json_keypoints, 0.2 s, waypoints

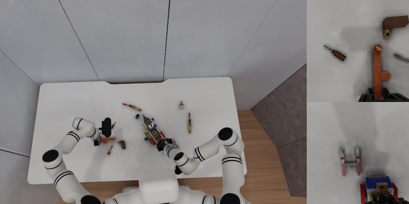R 301 -29 71, 43 25 -87, -52 85 -1, 24. L 336 323 14, 0 0 -100, -100 -3 0, 23. Camera 68 22 1350, 34 -1 -94, -3 -100 0
{"right": {"points": [249.6, -59.3, 175.2, 312.7, -48.0, 71.4, 289.8, -10.4, 70.9]}, "left": {"points": [335.9, 323.0, 134.2, 314.7, 322.7, 14.1, 357.6, 324.0, 14.2]}}

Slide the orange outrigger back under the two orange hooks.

{"right": {"points": [249.5, -59.3, 175.2, 313.0, -48.5, 71.4, 289.5, -9.9, 70.9]}, "left": {"points": [335.6, 324.2, 133.2, 314.7, 324.7, 13.1, 357.7, 325.8, 13.3]}}
